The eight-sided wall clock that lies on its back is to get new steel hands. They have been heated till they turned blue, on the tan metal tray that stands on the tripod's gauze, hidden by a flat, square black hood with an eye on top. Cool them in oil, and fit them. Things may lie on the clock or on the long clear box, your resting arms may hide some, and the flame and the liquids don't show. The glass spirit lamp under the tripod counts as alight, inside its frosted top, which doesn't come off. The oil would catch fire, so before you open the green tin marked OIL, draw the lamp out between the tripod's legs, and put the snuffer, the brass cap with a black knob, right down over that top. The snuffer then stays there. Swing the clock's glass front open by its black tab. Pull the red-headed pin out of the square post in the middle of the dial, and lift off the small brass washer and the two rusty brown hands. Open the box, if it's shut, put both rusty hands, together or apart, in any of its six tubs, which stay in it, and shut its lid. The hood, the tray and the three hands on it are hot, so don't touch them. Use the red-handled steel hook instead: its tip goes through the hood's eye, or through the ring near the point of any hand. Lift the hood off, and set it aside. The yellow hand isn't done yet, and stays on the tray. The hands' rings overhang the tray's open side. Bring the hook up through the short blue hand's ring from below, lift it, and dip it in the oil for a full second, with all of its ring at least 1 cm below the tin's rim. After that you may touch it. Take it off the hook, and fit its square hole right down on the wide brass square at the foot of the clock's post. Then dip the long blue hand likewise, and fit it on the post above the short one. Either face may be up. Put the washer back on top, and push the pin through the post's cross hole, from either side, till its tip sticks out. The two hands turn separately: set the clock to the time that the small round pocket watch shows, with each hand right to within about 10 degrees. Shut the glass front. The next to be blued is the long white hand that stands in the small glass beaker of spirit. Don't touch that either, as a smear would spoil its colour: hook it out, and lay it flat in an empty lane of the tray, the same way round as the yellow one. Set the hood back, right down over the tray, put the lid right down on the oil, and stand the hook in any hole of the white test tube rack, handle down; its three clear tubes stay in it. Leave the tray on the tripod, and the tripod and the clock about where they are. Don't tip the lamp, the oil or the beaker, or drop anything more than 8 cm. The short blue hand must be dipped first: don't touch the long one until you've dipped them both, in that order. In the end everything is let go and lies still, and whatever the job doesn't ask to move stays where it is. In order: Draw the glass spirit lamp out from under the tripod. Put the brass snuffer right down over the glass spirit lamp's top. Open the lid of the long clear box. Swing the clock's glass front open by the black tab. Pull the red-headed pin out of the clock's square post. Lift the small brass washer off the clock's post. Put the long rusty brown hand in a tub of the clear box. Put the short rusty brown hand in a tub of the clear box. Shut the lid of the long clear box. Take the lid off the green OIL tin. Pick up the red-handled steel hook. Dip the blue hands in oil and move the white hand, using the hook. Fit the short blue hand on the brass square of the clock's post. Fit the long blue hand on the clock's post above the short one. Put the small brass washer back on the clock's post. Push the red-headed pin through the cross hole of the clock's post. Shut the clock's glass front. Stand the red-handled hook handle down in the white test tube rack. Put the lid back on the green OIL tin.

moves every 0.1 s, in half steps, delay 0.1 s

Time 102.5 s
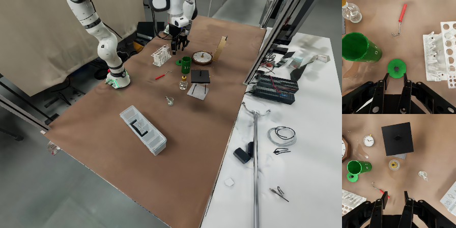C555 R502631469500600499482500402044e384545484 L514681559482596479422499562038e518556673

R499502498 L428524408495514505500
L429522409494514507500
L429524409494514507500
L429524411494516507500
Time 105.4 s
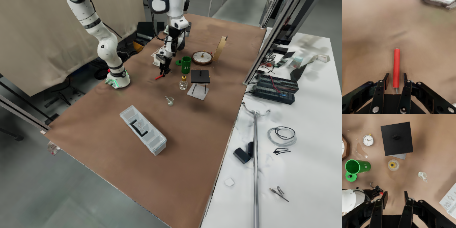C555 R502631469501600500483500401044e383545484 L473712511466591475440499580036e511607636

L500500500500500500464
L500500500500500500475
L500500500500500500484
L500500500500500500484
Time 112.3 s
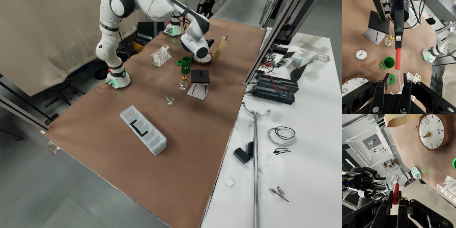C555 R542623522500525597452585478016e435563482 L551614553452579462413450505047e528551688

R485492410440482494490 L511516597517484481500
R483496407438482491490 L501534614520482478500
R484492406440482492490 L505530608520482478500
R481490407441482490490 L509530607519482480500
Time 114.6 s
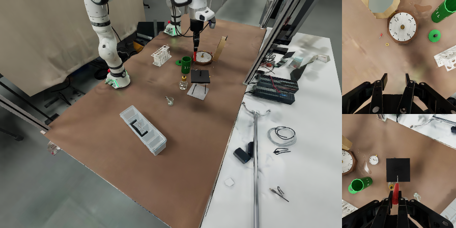C555 R535621461508600499495500400016e412550486 L557632626500600500411500454048e492546726

R526538496
R528530496500502498490
R527510498
R529500499
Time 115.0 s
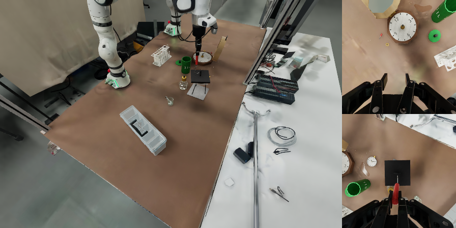C555 R540627460509600499495499400016e417551486 L557632626500600500411500454048e492546726

R529498499
R527500498
R517500498
R506498499
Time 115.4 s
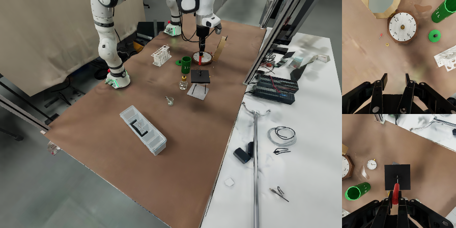C555 R545627460509600499495499400016e421553487 L557632626500600500411500454048e492546726

R500486500
R500476502
R500470502
R498472500
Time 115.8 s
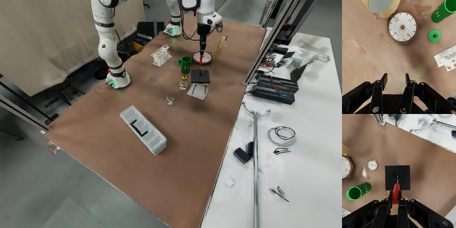C555 R545623460509600499495499400016e422554487 L557632626500600500411500454048e492546726

R498464500
R500450500
R500438498
R499436494
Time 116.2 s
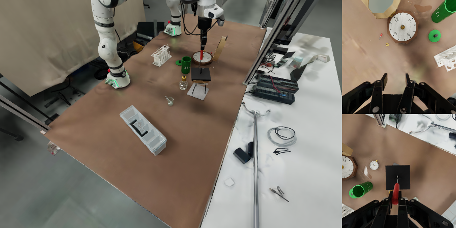C555 R545614460509600499495500400016e422554486 L557632626500600500411500454048e492546726

R496430483
R494422476
R490418467
R490422465
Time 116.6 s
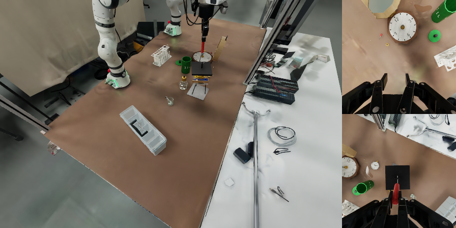C555 R543598455509600499494499400016e424555485 L557632626500600500411500454048e492546726

R490432456
R488438448
R481468434
R479498427
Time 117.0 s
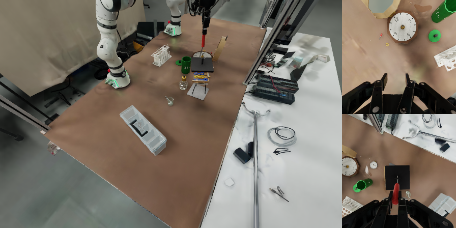C555 R540586444509600499494499400016e428557481 L557632626500600500411500454048e492546726

R480534429
R483548436
R484560449
R485564453
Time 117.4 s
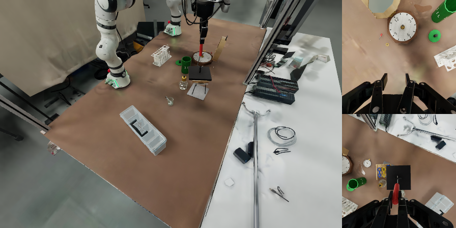C555 R535596430508600499494500400016e425556478 L557632626500600500411500454048e492546726

R487570462
R488574464
R489576469
R491576471
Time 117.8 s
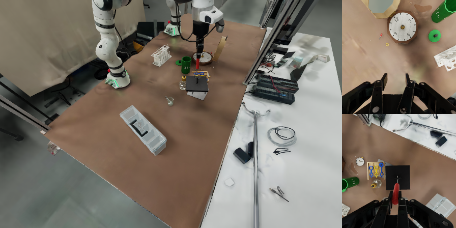C555 R533612422508600499494500400016e422555478 L557632626500600500411500454048e492546726

R494576474
R494578476
R493578478
R495580478
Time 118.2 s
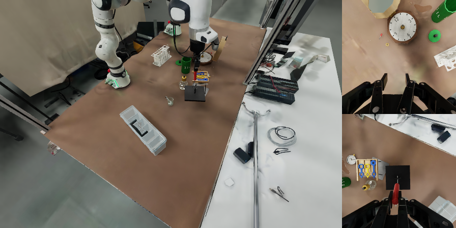C555 R531629417508600499495500400016e422555477 L557632626500600500411500454048e492546726

R498580481
R498580481
R499576485
R500570490
